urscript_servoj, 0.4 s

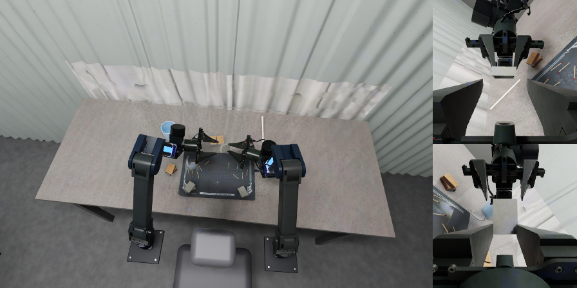R joints 7 135 54 68 -64 113, 417 -46 178, 31 95 -10, 60 -11 79, 31. L joints -9 129 65 29 73 -90, 406 19 194, 7 -98 -18, -60 10 -79, 57. Camera -100 -21 1161, 48 3 -88, 6 -100 0
servoj([0.1223, 2.3602, 0.9442, 1.1841, -1.1236, 1.9792]) # right
rq_move(159) # right
servoj([-0.1534, 2.2510, 1.1342, 0.4993, 1.2685, -1.5653]) # left
rq_move(81) # left

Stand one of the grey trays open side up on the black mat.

servoj([0.1223, 2.3613, 0.9442, 1.1869, -1.1242, 1.9810]) # right
rq_move(191) # right
servoj([-0.1835, 2.2615, 1.1525, 0.5134, 1.2420, -1.5878]) # left
rq_move(108) # left
